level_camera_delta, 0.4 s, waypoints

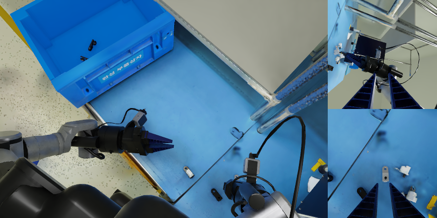R 245 944 -3, 5 95 31, 99 0 -17, 25. L 19 854 119, 98 -21 -5, -18 -90 39, 28. Camera 1012, 0 97 26, 100 0 0

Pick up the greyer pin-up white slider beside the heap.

R503502497498501499499 L498495506504500487501
